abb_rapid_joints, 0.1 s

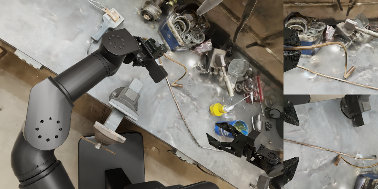R joints 101 -39 -101 -155 -74 39 28, 230 -346 209, 46 34 -82, 59 -81 0, 69. L joints 77 156 68 -76 19 -15 -26, 585 -107 233, 26 -73 -63, -43 49 -76, 7. Camera 311 219 905, 12 -31 -94, -4 -95 30
T_ROB_R: MoveAbsJ [101.3,-38.7,-100.8,-154.8,-73.7,39.1,28.3], vmax, fine, tool0;
T_ROB_R: g_MoveTo 68.9;
T_ROB_L: MoveAbsJ [77.1,156.2,67.6,-75.5,19.4,-15.0,-25.7], vmax, fine, tool0;
T_ROB_L: g_MoveTo 7.1;

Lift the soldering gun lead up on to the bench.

T_ROB_R: g_MoveTo 70.0;
T_ROB_L: MoveAbsJ [80.6,159.3,65.1,-69.9,17.5,-15.6,-26.9], vmax, fine, tool0;
T_ROB_L: g_MoveTo 0.0;
